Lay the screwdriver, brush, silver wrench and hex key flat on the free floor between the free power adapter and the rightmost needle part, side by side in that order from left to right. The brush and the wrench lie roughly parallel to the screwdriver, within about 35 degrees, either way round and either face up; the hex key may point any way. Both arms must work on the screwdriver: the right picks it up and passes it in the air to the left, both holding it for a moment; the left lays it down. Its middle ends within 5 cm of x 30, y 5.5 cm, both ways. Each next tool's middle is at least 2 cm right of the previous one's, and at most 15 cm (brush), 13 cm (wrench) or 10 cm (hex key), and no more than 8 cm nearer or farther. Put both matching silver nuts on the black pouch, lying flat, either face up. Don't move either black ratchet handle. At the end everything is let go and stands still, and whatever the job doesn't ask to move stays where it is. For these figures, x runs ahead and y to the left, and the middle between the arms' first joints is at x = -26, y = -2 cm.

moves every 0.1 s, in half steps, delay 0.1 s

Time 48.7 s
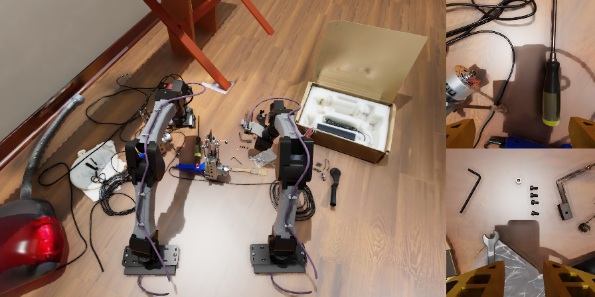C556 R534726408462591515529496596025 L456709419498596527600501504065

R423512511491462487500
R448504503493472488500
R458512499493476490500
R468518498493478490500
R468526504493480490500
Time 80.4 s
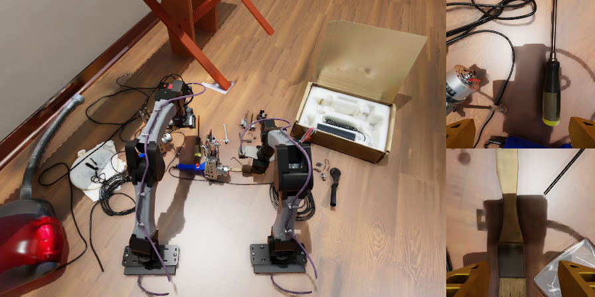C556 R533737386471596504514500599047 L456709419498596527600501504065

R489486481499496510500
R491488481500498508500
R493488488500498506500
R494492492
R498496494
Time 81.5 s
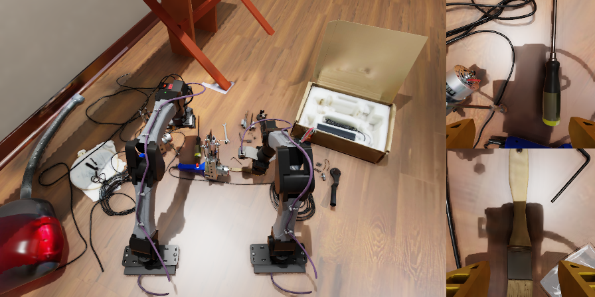C556 R531735384466594504512500599047 L456709419498596527600501504065

hold
hold
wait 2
R502514500
R504526498500502500500
R504536498
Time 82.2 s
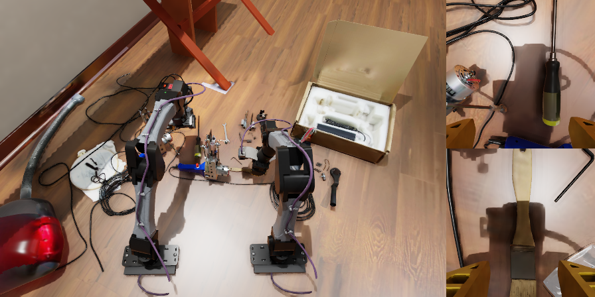C556 R531736383466594502512502599047 L456709419498596527600501504065

R506540506
R505538516508504498500
R503538520508504498500
R505538520506502498500
R505536520
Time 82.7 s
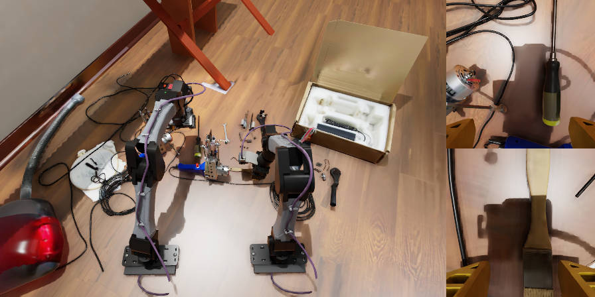C556 R531740381466594502512502599047 L456709419498596527600501504065

R505534518
R507540512
R511542509
R512542507
R509538509500502500494
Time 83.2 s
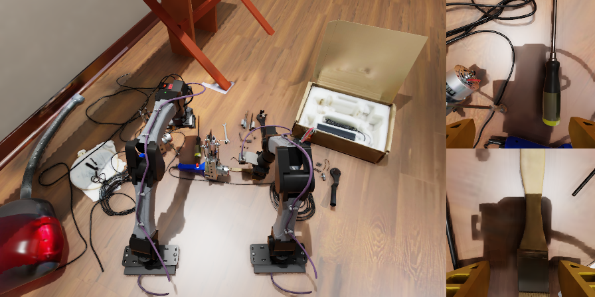C556 R532741381466594504513501599047 L456709419498596527600501504065

R507534510502502500494
R505530512502500500490
R505530510500500500493
R503528510500500500489
R503528510500500500492
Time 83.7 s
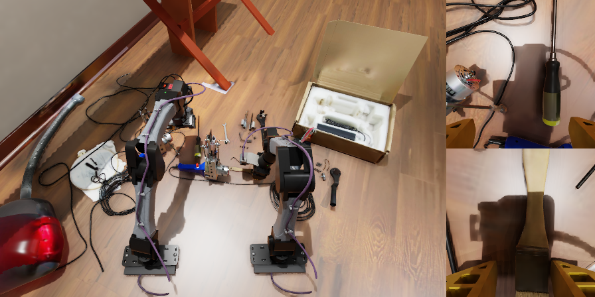C556 R533743381466594504514501599035 L456709419498596527600501504065

R503522510502500500489
R502520506500498498493
R502520502498498498474
R502520500498498496476
R502520500496500496477
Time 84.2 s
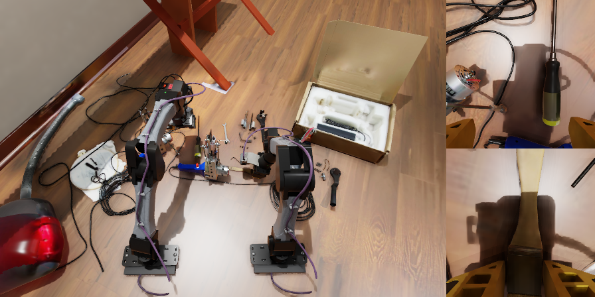C556 R533743382465594505514500599024 L456709419498596527600501504065

R502520500496500498477
R504520500496500498477
R502520500
R502520500
R502520498
R502520500
R502520500
R502520498
R502520500
R502520500
R502520500
R502520500
R502520500
R502520498
R502520498
R504492504
R506466508
R500450526496510498490
R496438536494520500490
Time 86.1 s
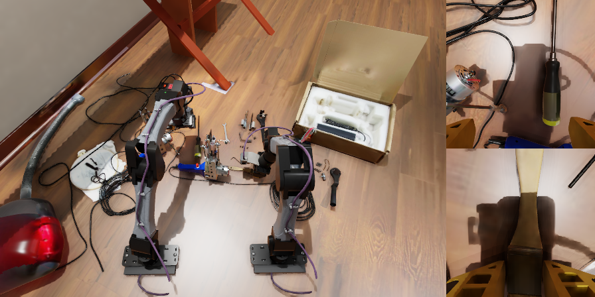C556 R533742383465594505514500599024 L456709419498596527600501504065

R483448549492534504490
R473464554486546507490
R458480560481554509490
R444484561479556513490
R434480562481558515490
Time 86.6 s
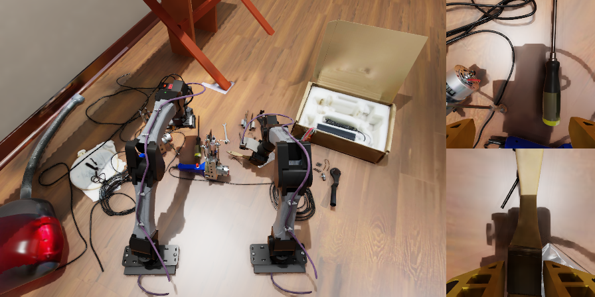C556 R531736396465593511533501594024 L456709419498596527600501504065

R432474564483558517490
R428472566485560517490
R426472566487560517490
R422470563487560517490
R420470565489560519490
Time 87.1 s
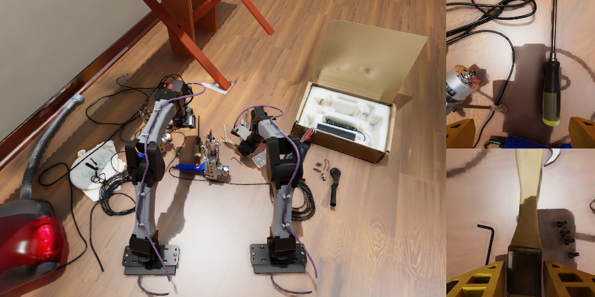C556 R519735407462591515561512579024 L456709419498596527600501504065

R420468567489560519490
R420468569491560519490
R418466571493562518490
R418468569495562518490
R422474569495562516490
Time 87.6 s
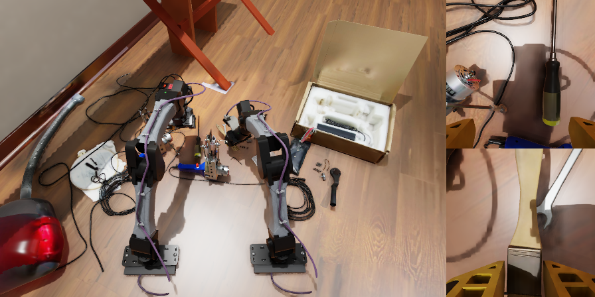C556 R505732417459589520580525554024 L456709419498596527600501504065

R426480572497562514490
R440500566499556512490
R454512557501548510490
R469512546504538506490
R481510543506528502490
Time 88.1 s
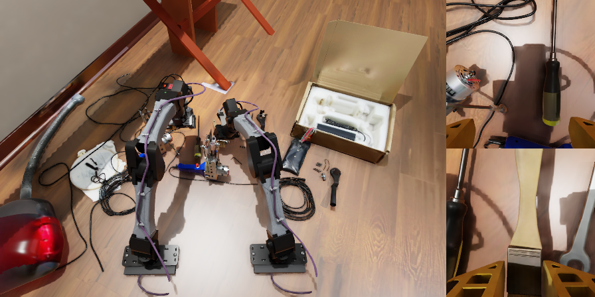C556 R494735424459588524590535527024 L456709419498596527600501504065

R486502539508518500490
R486498537510512501490
R486492533512508501490
R486492531510506499505
R486492531510506499500
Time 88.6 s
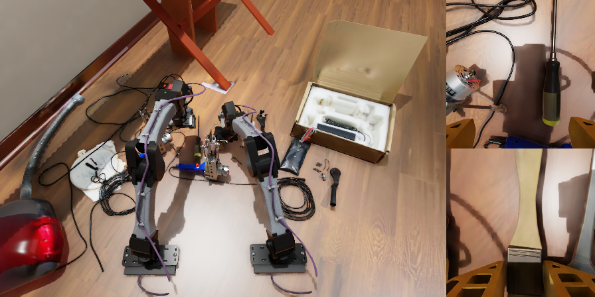C556 R493741425460589524591536519024 L456709419498596527600501504065

R486496529510506499500
R488494525508506498500
R488494525508506498500
R489498523508506498500
R489498521508506498500
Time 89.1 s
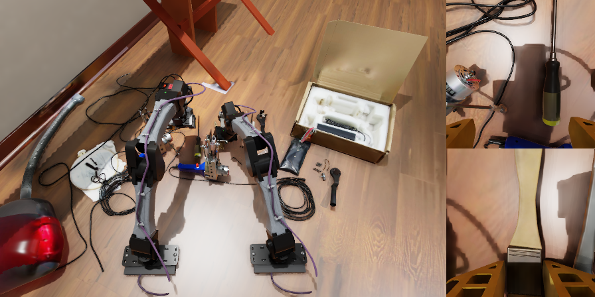C556 R493742426460588524591536518024 L456709419498596527600501504065

R489500521506504498500
R491500521506504498500
R489500519506504498500
R491500515506504496500
R491500515506504496500
R491498515506504498500
R493498516506504498500
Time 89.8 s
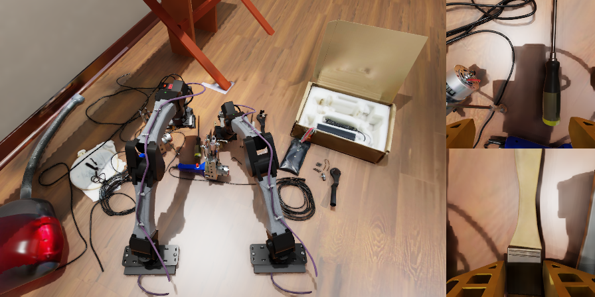C556 R493742427460588525591536518024 L456709419498596527600501504065

R495498512504504498500
R497498510
R500496508
R500498504
hold
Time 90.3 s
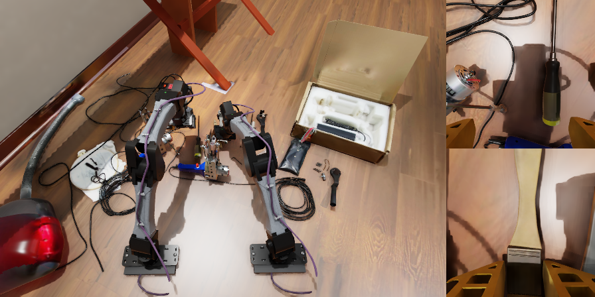C556 R492742428462588527592535517024 L456709419498596527600501504065

hold
hold
R500498500502500500515
R500498500502500500515
R500498498500500500510
R506502494
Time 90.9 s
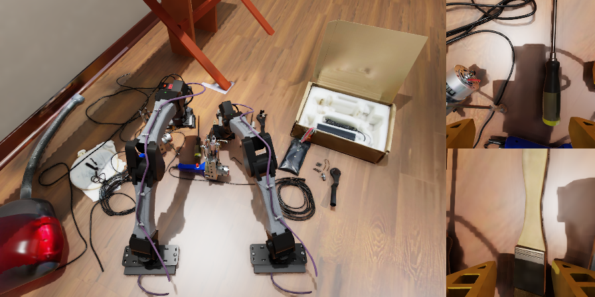C556 R491741429461587528592536518038 L456709419498596527600501504065

R506502494
R506502494
R512488497
R516472497
R522452497
R526432498
R531430490506490498500
R531428484514482497500
